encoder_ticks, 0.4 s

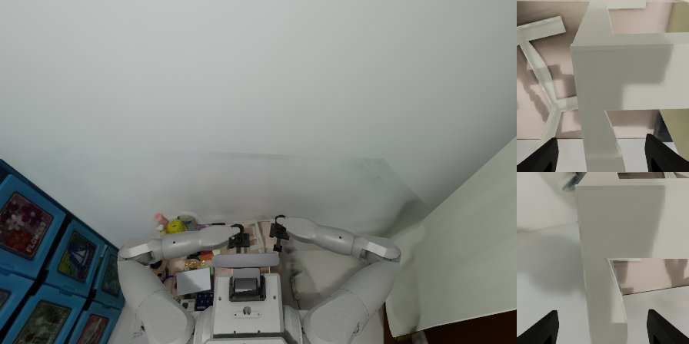R joints -68 -53 89 118 31 10 80, 479 -138 212, 16 -4 -99, 20 98 0, 59. L joints 67 46 -91 -121 -33 -12 82, 435 81 204, 15 2 -99, -3 100 1, 59. Camera -54 -46 1386, 65 2 -76, 0 -100 -3
1274,1443,3056,3388,2400,2163,2956,59,2815,2575,1016,672,1669,1912,2983,59

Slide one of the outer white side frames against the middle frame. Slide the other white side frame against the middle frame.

1278,1443,3057,3385,2410,2159,2949,58,2816,2575,1017,678,1663,1913,2976,59
